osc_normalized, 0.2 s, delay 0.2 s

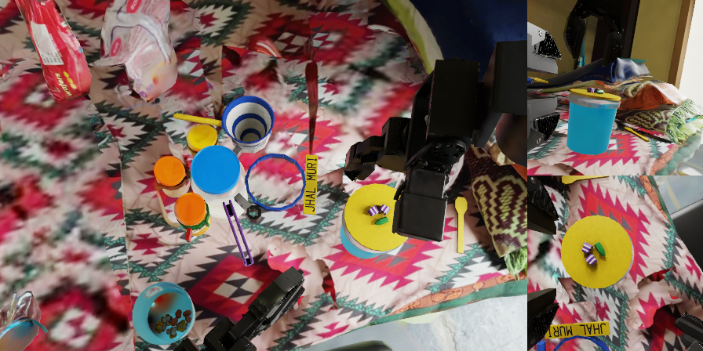R 353 -228 187, 3 3 -100, 43 90 4, 62. L 247 -67 132, 50 -87 -1, -13 -7 -99, 29. Camera 158 6 865, 34 -8 -94, -23 -97 0

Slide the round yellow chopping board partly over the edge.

[-0.007, -0.028, -0.032, -0.003, 0.005, -0.066, -0.51, -0.001, -0.052, -0.015, 0.012, -0.031, -0.024, 0.28]
